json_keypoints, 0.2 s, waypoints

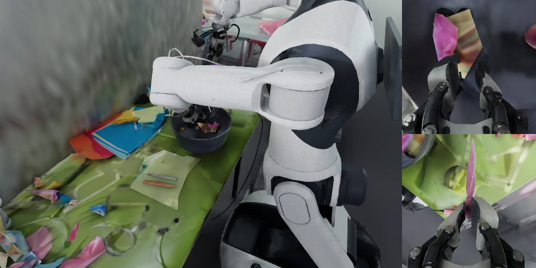R 423 -312 232, 11 21 -97, 73 -67 -7, 8. L 371 -63 47, -24 -48 -85, 0 87 -49, 20. Camera -15 737 729, 33 -70 -64, -90 -43 0
{"right": {"points": [410.0, -337.6, 348.2, 412.4, -302.6, 232.6, 433.0, -321.6, 230.6]}, "left": {"points": [399.4, -5.6, 148.9, 370.6, -45.5, 37.7, 370.5, -80.0, 57.2]}}

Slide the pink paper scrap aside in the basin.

{"right": {"points": [410.1, -337.5, 348.2, 415.3, -305.4, 232.3, 430.0, -318.9, 230.9]}, "left": {"points": [394.7, -11.8, 135.6, 365.3, -51.9, 24.6, 365.3, -85.9, 43.8]}}
